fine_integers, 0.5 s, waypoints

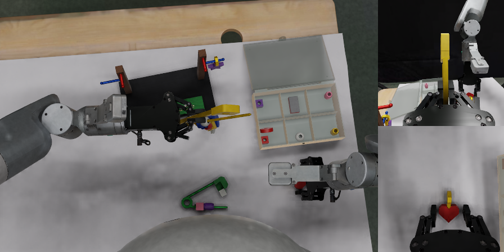R 212 -238 38, 4 30 -95, 100 -9 2, 44. L 332 -25 226, -6 -99 12, -100 6 -5, 8. Camera 133 11 1190, 19 -2 -98, -8 -100 0
21249,-23842,3801,-21527,-19800,-3496,4371,33211,-2482,22587,10579,-11799,12490,798

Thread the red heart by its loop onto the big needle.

21225,-23797,3680,-21534,-19777,-3491,0,33202,-2471,22578,10588,-11797,12479,0
